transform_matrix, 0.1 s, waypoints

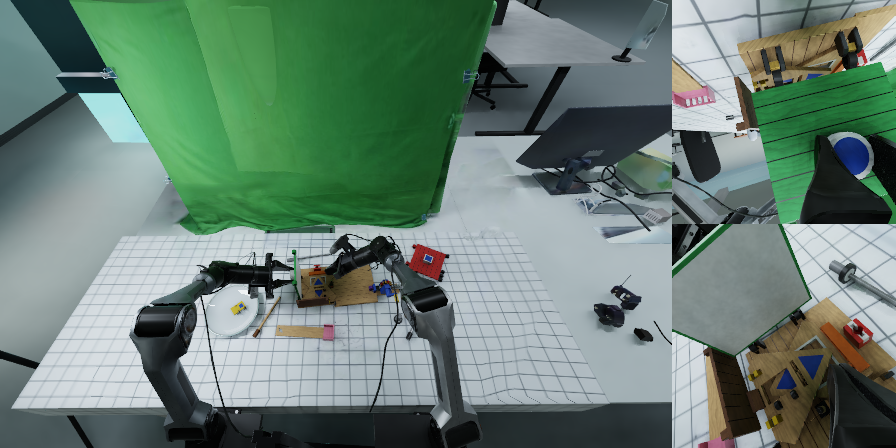R 440 3 76, 2 77 -64, 86 -34 -38, 0. L 394 127 117, 25 -85 -47, 96 14 26, 34. Camera -58 -43 899, 65 2 -76, 2 -100 -1
right matrix: 0.513 0.858 0.023 0.440 0.540 -0.343 0.768 0.003 0.667 -0.382 -0.640 0.076; gripper: 0.000
left matrix: 0.160 0.956 0.248 0.394 0.509 0.135 -0.850 0.127 -0.846 0.262 -0.465 0.117; gripper: 0.034

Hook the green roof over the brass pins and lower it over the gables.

right matrix: 0.512 0.859 0.024 0.440 0.541 -0.343 0.768 0.003 0.668 -0.380 -0.640 0.076
left matrix: 0.158 0.956 0.249 0.394 0.531 0.130 -0.837 0.129 -0.833 0.264 -0.487 0.123; gripper: 0.000
